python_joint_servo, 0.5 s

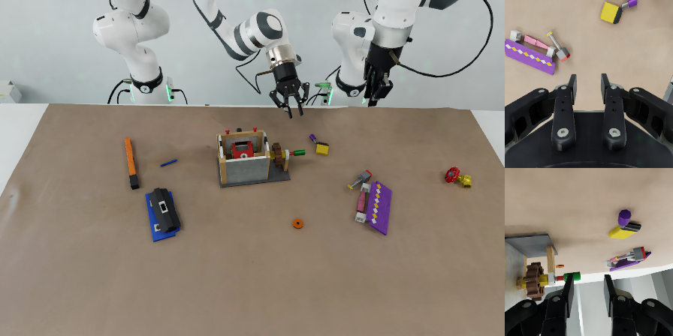R joints 24 14 52 -130 -96 126 -41, 281 144 102, 79 26 -55, -22 97 13, 35. L joints -29 -34 8 -138 10 108 65, 384 321 260, 8 6 -100, -100 -6 -8, 33. Camera 1073 -34 853, -60 3 -80, 2 100 3
right.servo_j([0.427, 0.237, 0.900, -2.277, -1.681, 2.206, -0.724])
right.gripper.move(0.035)
left.servo_j([-0.508, -0.602, 0.132, -2.403, 0.166, 1.884, 1.134])
left.gripper.move(0.033)

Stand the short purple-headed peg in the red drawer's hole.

right.servo_j([0.610, 0.536, 0.811, -2.129, -1.883, 2.000, -0.763])
right.gripper.move(0.034)
left.servo_j([-0.441, -0.588, 0.186, -2.385, 0.123, 1.839, 1.017])
